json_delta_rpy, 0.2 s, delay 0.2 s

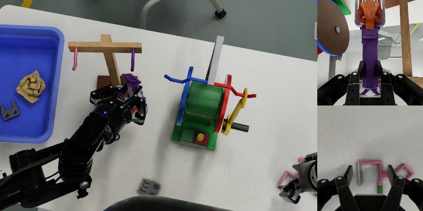R 331 -260 39, 10 17 -98, 90 -42 2, 68. L 404 179 221, 86 -17 -49, 19 98 0, 29. Camera 78 32 1034, 35 9 -93, 25 -97 0

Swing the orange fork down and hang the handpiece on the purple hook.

{"right": {"position": {"x": -0.3, "y": -0.1, "z": 0.5}, "grip": 0.79}, "left": {"position": {"x": -0.1, "y": -0.3, "z": -0.2}, "grip": 0.00}}
